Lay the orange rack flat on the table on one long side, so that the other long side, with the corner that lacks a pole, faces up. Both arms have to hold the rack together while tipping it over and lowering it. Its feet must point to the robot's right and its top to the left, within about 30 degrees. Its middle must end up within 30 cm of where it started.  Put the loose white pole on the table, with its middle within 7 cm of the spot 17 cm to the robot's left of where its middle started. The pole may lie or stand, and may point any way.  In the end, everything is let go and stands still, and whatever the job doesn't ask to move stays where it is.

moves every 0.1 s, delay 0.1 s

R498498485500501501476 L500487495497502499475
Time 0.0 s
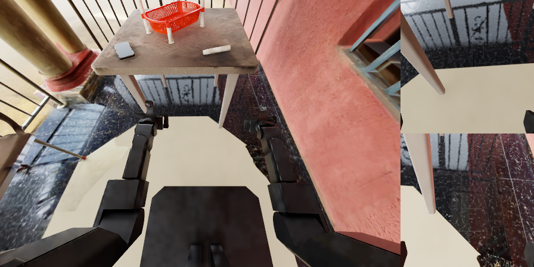C560 R575631351510555583599485498099e579606233 L442627355492551586599513501099e435605237

R495495471500501502476 L499474489495503499475
R495494464500501502487 L496460492499503499487
R494490466500502502500 L494460490499502499500
R492485468501502503500 L495463488497503499500
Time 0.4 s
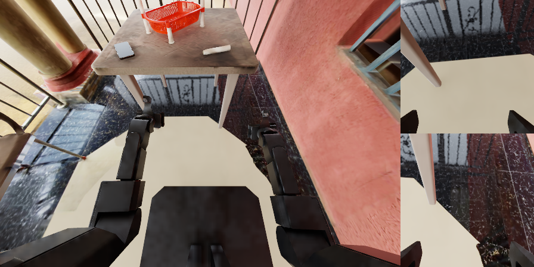C560 R575631340511558581599485497074e579606224 L443620352496559581599511496073e433605237

R490486469502501503500 L497463489498503498500
R493487467501502502500 L494461491499502499500
R493486466501502502500 L496461491498503499500
R492485469502501503500 L496460494499503499500
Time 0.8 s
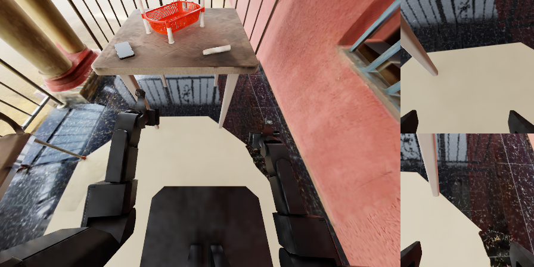C560 R573627327511558580599488495074e577605212 L443610346502566575599507491074e429604237

R493485468501502502500 L495456496500503499500
R494483467500503502500 L496457495499503499500
R492483469501502503500 L496459495500503500500
R493481470501502502500 L497460495500503499500
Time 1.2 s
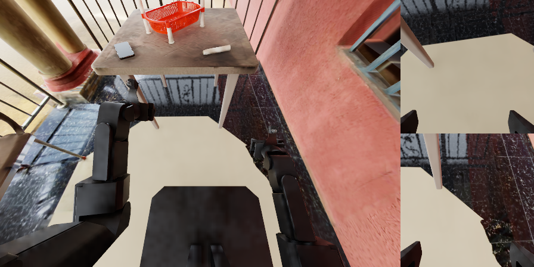C560 R570623315511560579599490493074e574603199 L442598342507572569599504486074e425602241

R494480469500502502500 L497460494498503499500
R493479471501502502500 L496461496499503499500e471483518
R492474467501503503500 L496456495500503499500e452470520
R490468462500503503500 L497456489497505502500
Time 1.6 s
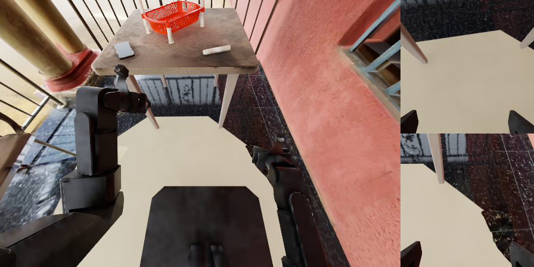C560 R568617302512561578599492491074e571599188 L442586339513576564599498483074e417596247

R489460462501503504500 L501451490501504503500
R490455467502503504500e495484472 L499452490503503506500e437433521
R490450474502503503500e498490484 L505456488502504502500e453438518
R488447478501501503500 L504458488502503503500
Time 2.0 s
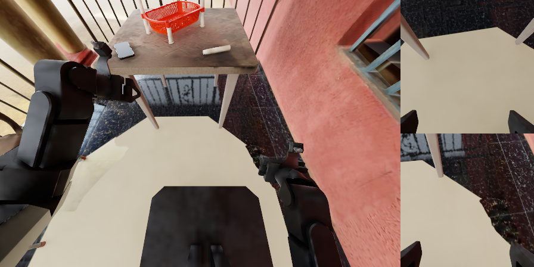C560 R566604288515564575599495485074e568594178 L440570335514578561598497482074e392574255

R492442487503501504500 L502458489503502503500
R496442490503502505500 L505460488502503502500
R495458501505501502500 L503475491502503502500e482457506
R486473504504489500500e636484610 L501475493502502502500
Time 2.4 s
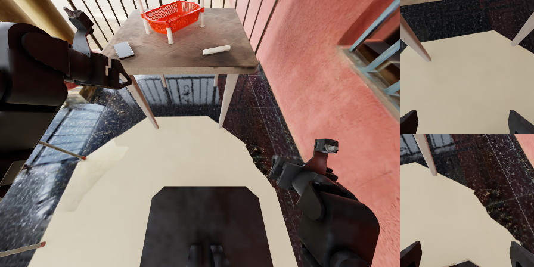C560 R567588282521566572596498473074e577595185 L441555332513577563598499481074e381554260

R489484496501491501500e572477564 L502487492
R489488498501492500500e522483519 L504488497502502501500
R494490496499499503500 L502496496e492473496
R495484497 L502498495e491467495
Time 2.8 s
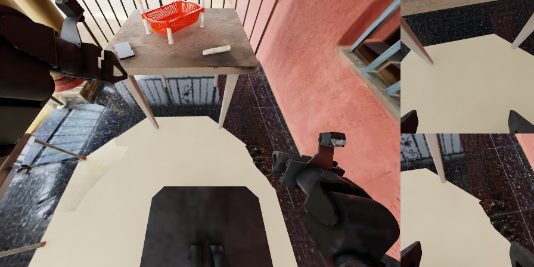C560 R565583283516564575598498481074e608592210 L441551332513576564598500480074e379548261

R496483498 L498480492
R496483499e505485511 L502476493e494468500
R497484498e505486511 L503479496e494468499
R497482502501497500500 L500489496
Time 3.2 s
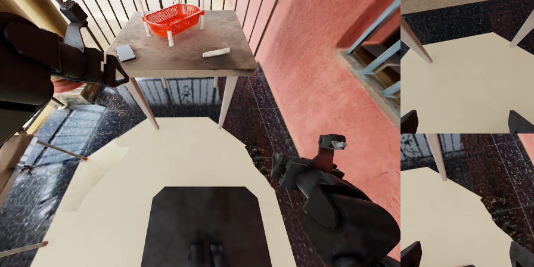C560 R564583282515565574598500480074e608592210 L441553331513577563598500480074e376542260

R498484501 L501493496
R498483501 L502494496e496477497
R498483501 L502483493e495470499
R498483501 L500482492
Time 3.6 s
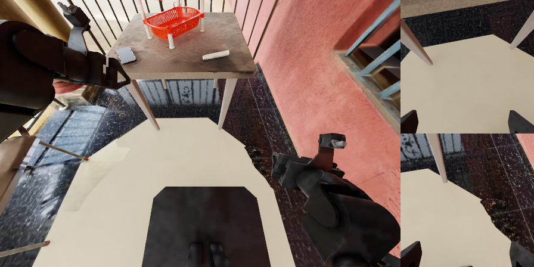C560 R564583282515565575598499481074e609591212 L441556330513577563598500480074e375539260

R498484500 L502480497
R497484500 L502492496e497480497
R498484501 L501495495e497479497
R498484501 L500496494
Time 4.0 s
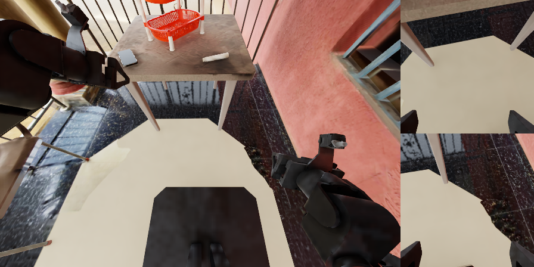C560 R564583282515565575598499481074e609591212 L441555330513576563598500480074e374536260

R498483501 L501478493
R498483501 L502479494
R498484501 L502483496e498478498
R498484501 L501490496e498480497
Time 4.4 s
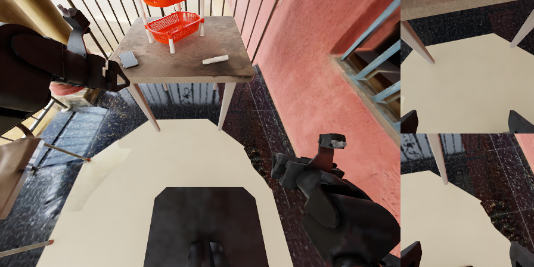C560 R564583282515565575598499481074e609591212 L441556329513576563598500479074e374535259

R498484500 L500492495e498480497
R498484500 L501491496e498482498
R498484500 L501481493e498479499
R499483501 L501480494
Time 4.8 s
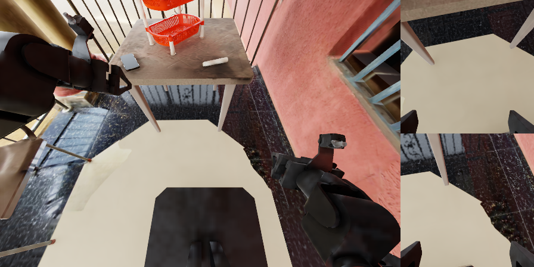C560 R564583282515565575598499481074e609591212 L441558329513576563598500479074e373534259

R499483501 L502482497
R499483501 L501491496
R498483501 L501495495
R498483501 L501498494e498485496
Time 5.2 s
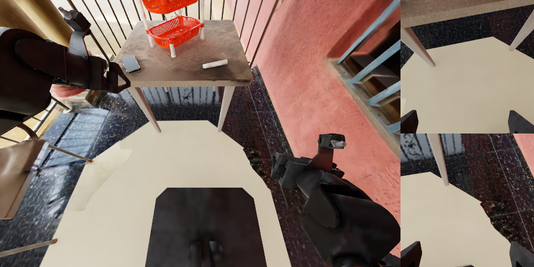C560 R564583282515565575598499481074e609591212 L441556329513575564598500479074e373533259

R498484501 L501488491e498481497
R498485500 L500486491e498481497
R498485499 L500484495e498482497
R498484500 L500488496e498484497
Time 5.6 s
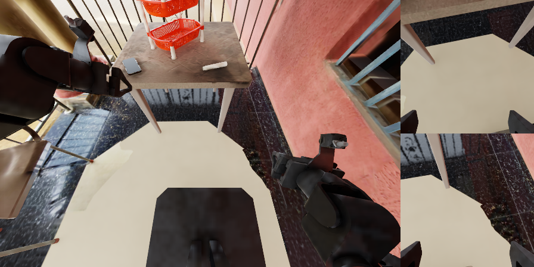C560 R564583282515564575598500481074e609591212 L441559328513577563598500479074e373533259

R499484501 L501492496
R499483501 L502495495
R499483501 L502485493
R499483501 L501488492
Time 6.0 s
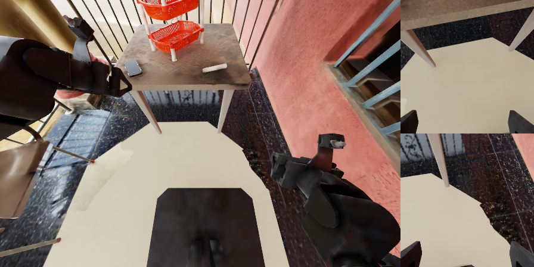C560 R564583282515565574598499481074e609591212 L441559329513576564598500479074e373533258

R499484501 L502489495
R499483501 L501493496
R499483501 L501496495
R499483501 L500500494
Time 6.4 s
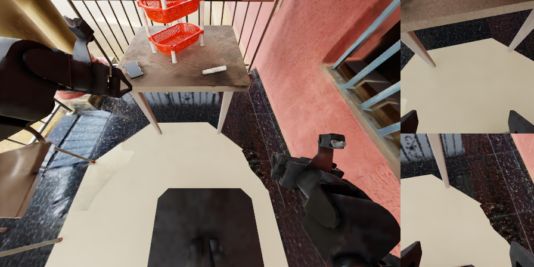C560 R564583282515565574598499481074e609591212 L442559328513575564598500479074e373533258

R499484501 L500488493
R498484501 L500487493
R499484501 L501488496
R498484501 L500492496
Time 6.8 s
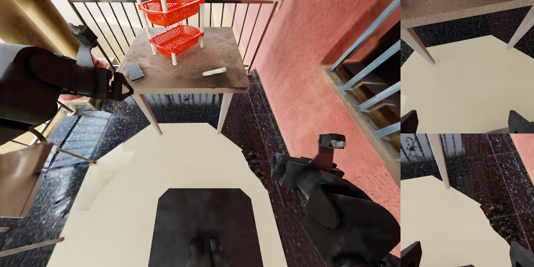C560 R564583282515565575598500481074e609591212 L442561327513577563598500479074e373534258

R499483501 L500494496
R499484501 L499498494
R499484501 L500488494504502499500
R499484501 L500488494504501499500
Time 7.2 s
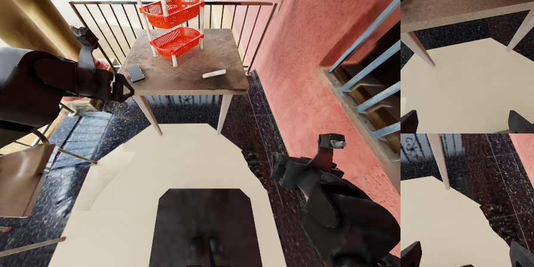C560 R564583282515565575598499481074e609591212 L442562328514576564598500479074e373534258

R499484501 L499493491
R499484501 L502496495
R498484501 L502498495
R499485501 L501498495
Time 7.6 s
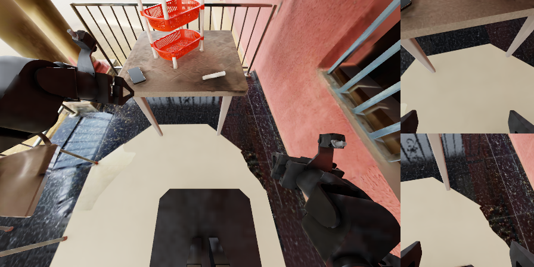C560 R564583282515565575598499481074e609591212 L442563327515573567598500479074e372534255

R499486500 L502487495504502498500
R499486501 L501488495504502498500
R499486500 L499493492
R499486500 L501496495
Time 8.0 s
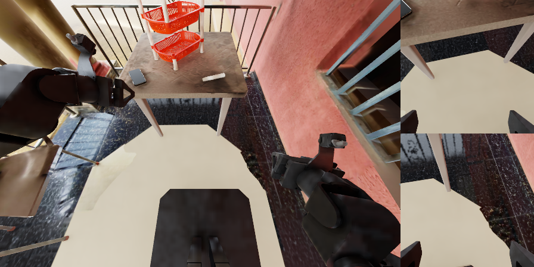C560 R564583282514565575598499482074e609591212 L442563327517569570597499478074e372535253

R499486500 L502497495
R499487500 L502498495
R497487505507497500500 L502488495506503498500
R496487509514493499500 L503478495513505496500
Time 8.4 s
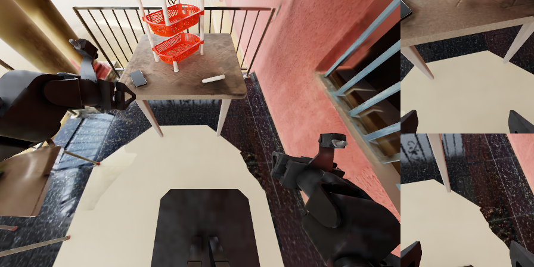C560 R564582283514562577598500482074e610591213 L442564327518567572597499476074e371535251

R494496509513491498500e524479501 L500477491514504495500e492490472
R494502509511491497500e523479505 L502478492515505495500e494492474
R493506510510492498500 L505483492515506494500
R492508513511492497500 L503482494515505495500
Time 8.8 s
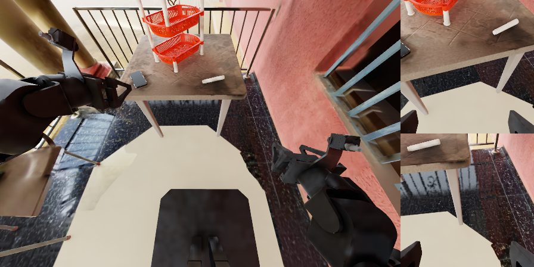C560 R562577288505542591600504493074e618585216 L443555327528546584595498469074e369533243

R493506517512493497500 L503486495513504496500
R493507516510493497500 L505490495512504496500
R495507512507495496500 L504495495508503497500
R497507510505497496500 L501498497505502498500
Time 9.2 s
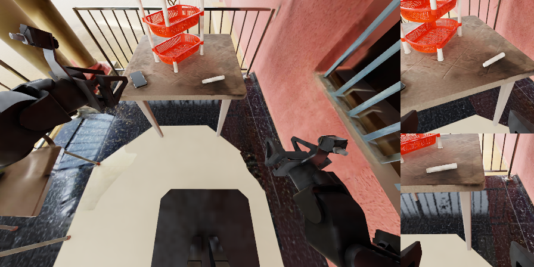C560 R559577294496525597600503503074e624579222 L445549326536525590593498463074e368529238

R496508509504497498500 L501497499505502499500
R497507508503497498500 L499501500504501500500
R498506507503498498500 L497501501504500500500
R497506508503498498500 L496503502503500499500
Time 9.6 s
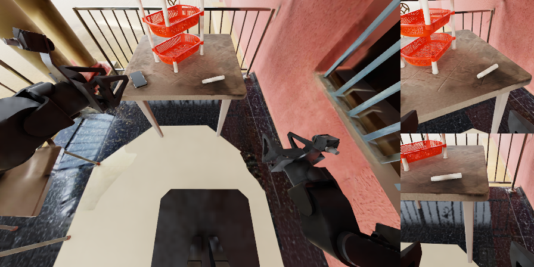C560 R558577297493519598600502507074e626578225 L447547325540516590591499460074e367529237

R497508508502498498500 L497502502503500499500
R499506507503498498500 L496503502502499500500
R500506504 L497503501
R502506502 L497504501
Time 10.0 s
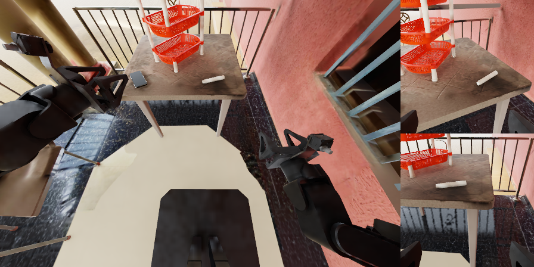C560 R556577300490513599599502510074e626577227 L447546326541510591591500459074e367529237

R501504502 L497503501
R501504502 L497503501
R501504502 L497503501
R501504501 L497503501
R501504501 L497503501
R501504501 L498502501
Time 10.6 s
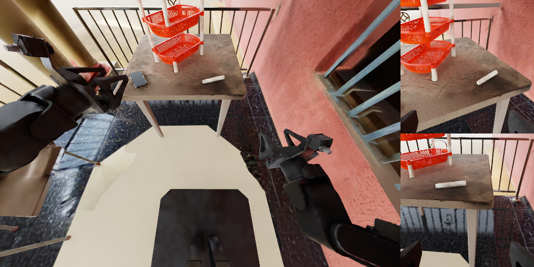C560 R556577300490513599599501510074e627577227 L447547326541510591591500459074e367529237

R501504501
R501504501
R501504502
R501504501
R501504501
R501504501 B505500502
R501504502 B510500503
R501504501 B514500505
R501503501 B518499505
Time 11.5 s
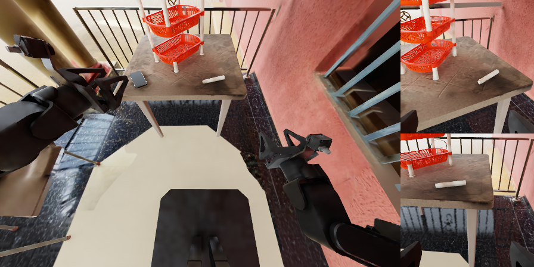C560 R556578300490513599599501510074e627577227 L446547326541511591591500459074e367529237

R501503501 B520499505
R501503501 B520499505
R501503501 B520499505
R501503501 B520499505
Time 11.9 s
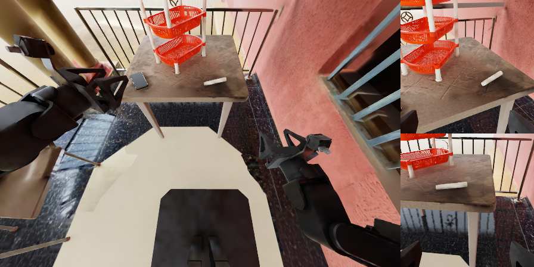C560 R556578300490513599599501510074e627577227 L446547326541511591591500459074e367529237

R501503501 B520499505
R501503501 B520499505
R501503501 B520499505
R500502501 B520499505
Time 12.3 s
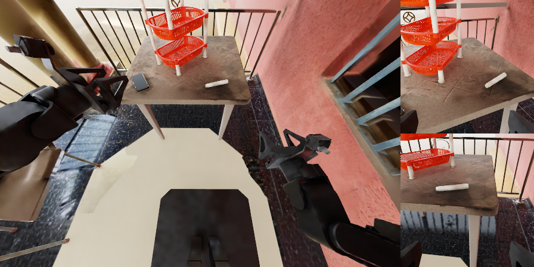C560 R557578300490513599599500510074e627577227 L446547326541511591591500459074e367529237

B520499505
B520499505
B520499505
B520499505
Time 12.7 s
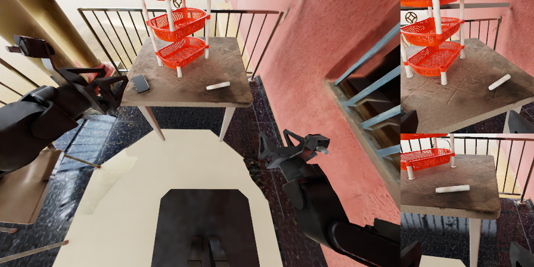C560 R557579300490513599599500510074e627577227 L446547326541511591591500459074e367529237

B520499505
B520499505
B520499505
B520499505
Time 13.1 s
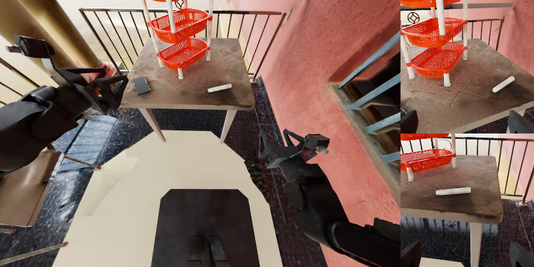C560 R557579301490513599599500510074e627577227 L446547326541511591591500459074e367529237

B520499505
B520499505
B520500505
B520500505
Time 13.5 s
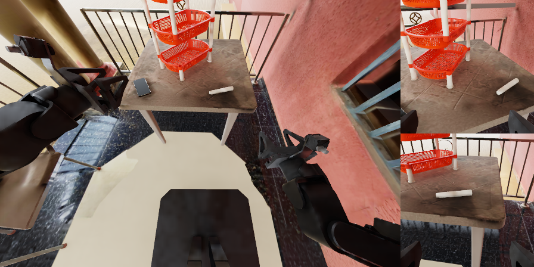C560 R557579301490513599599500510074e627577227 L446547326541511591591500459074e367529237

B520500505
B520500505
B520500505
B520500505
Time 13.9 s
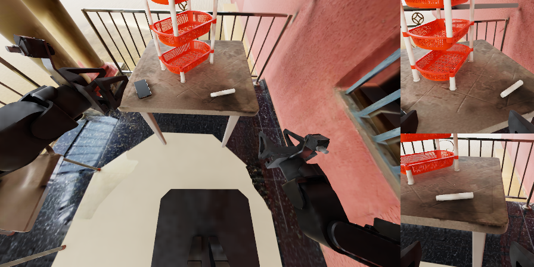C560 R557579301490513599599500510074e627577227 L446547326541511591591500459074e367529237

B520500505
B520501505
B520501505
B520501505
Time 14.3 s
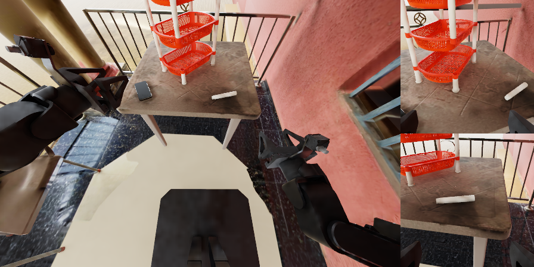C560 R557579301490513599599500510074e627577227 L446547326541511591591500459074e367529237

B520501505
B520500505
B520500505
B520500505
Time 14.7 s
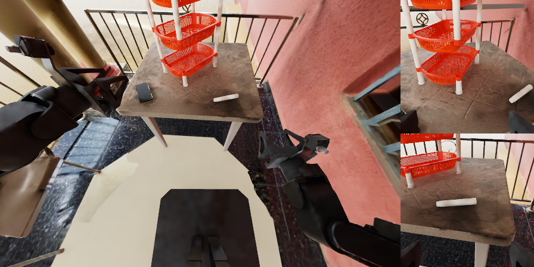C560 R557579301490513599599500510074e627577227 L446547326541511591591500459074e367529237

B520500505
B520501505
B520501505
B520501505
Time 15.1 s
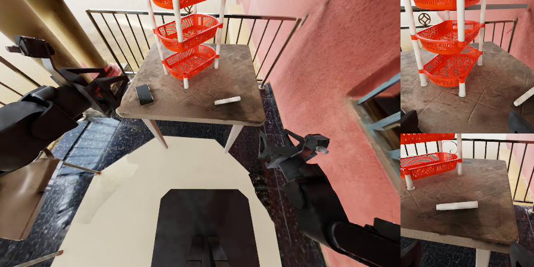C560 R557579301490513599599500510074e627577227 L446547326541511591591500459074e367529237

B520501505
B520500506
B520500505
B520500505
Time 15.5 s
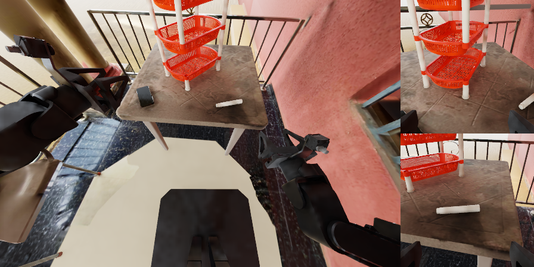C560 R557579301490513599599500510074e627577227 L446547326541511591591500459074e367529237

B521501505
B521501505
B521501505
B520501505
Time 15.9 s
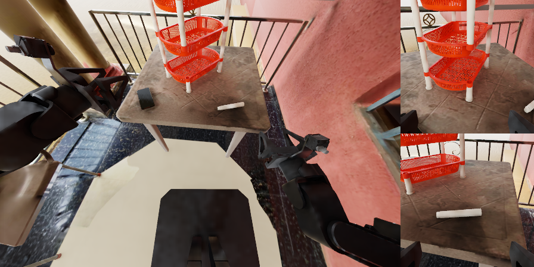C560 R557579301490513599599500510074e627577227 L446547326541511591591500459074e367529237

B520500505
B520500505
B520500505
B520500505
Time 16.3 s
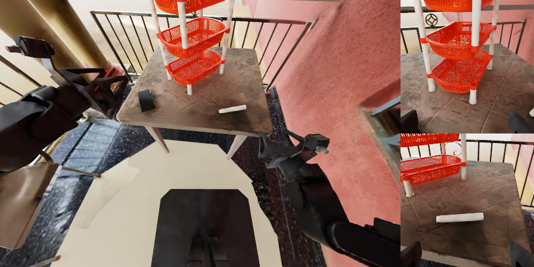C560 R557579301490513599599500510074e627577227 L446547326541511591591500459074e367529237

B520501505
B520501505
B520501506
B520501506
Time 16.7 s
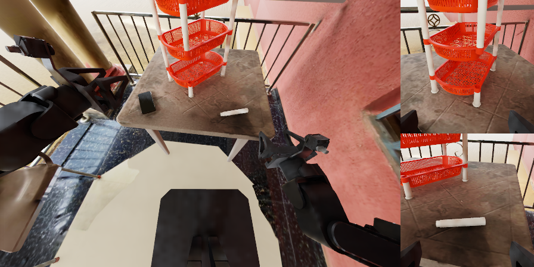C560 R557579301490513599599500510074e627577227 L446547326541511591591500459074e367529237

B520500505
B520500505
B520500505
B520500505
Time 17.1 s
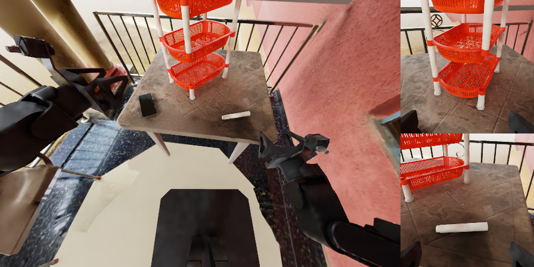C560 R557579301490513599599500510074e627577227 L446547326541511591591500459074e367529237

B521501505
B521501505
B521501505
B520501505
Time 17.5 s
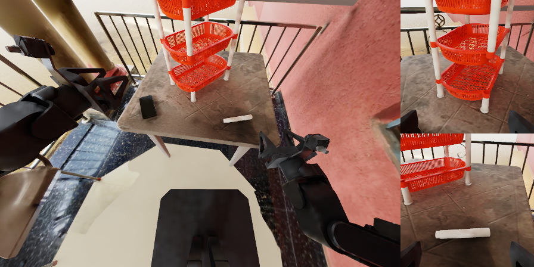C560 R557579301490513599599500510074e627577227 L446547326541511591591500459074e367529237

B520500505
B520500505
B520500505
B520500505
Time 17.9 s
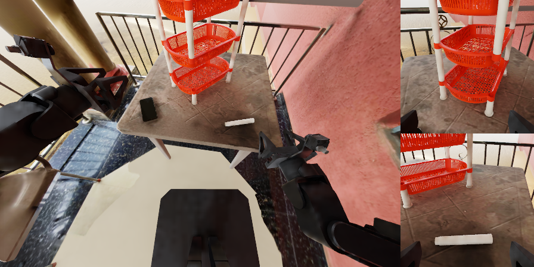C560 R557579301490513599599500510074e627577227 L446547326541511591591500459074e367529237

B520501505
B520501505
B520501505
B520500505
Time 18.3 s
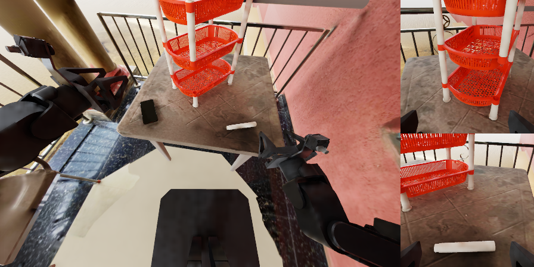C560 R557579301490513599599500510074e627577227 L446547326541511591591500459074e367529237

B520500505
B520500505
B520500505
B520501505
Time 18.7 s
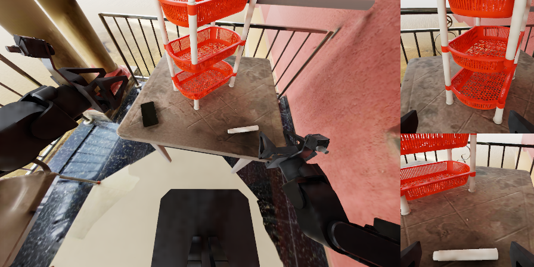C560 R557579301490513599599500510074e627577227 L446547326541511591591500459074e367529237

B520501505
B521501505
B521500505
B521500505
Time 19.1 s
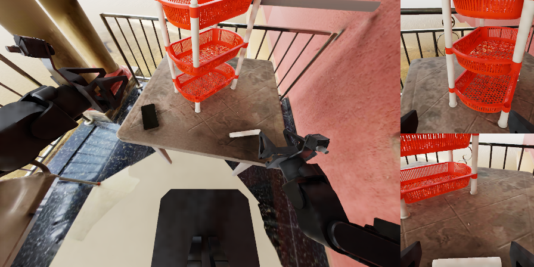C560 R557579301490513599599500510074e627577227 L446547326541511591591500459074e367529237

B520500505
B520500506
B520501505
B520501505
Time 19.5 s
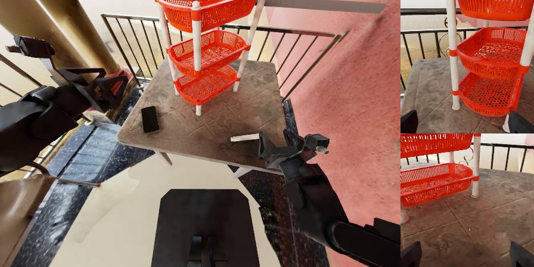C560 R557579301490513599599500510074e627577227 L446547326541511591591500459074e367529237

B515501504
B510501502
B506501501
hold
